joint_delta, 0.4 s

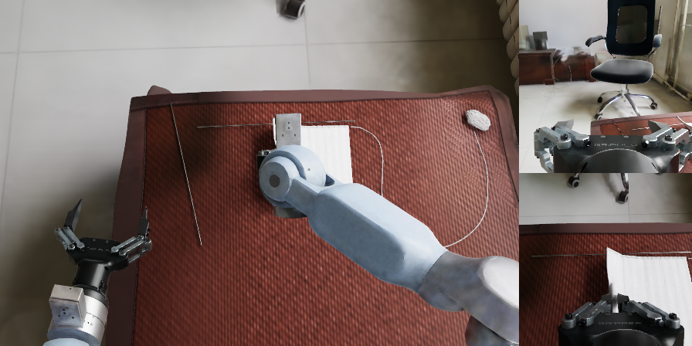R joints -1 71 -48 65 107 -27 54, 675 -65 56, 51 1 -86, -1 -100 -2, 8. L joints 75 -79 -31 -115 -9 24 5, 534 213 200, 95 -14 -28, -15 -99 -2, 103. Camera 109 -5 1267, 40 -1 -92, -4 -100 0

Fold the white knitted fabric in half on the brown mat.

R509376526584545494409492
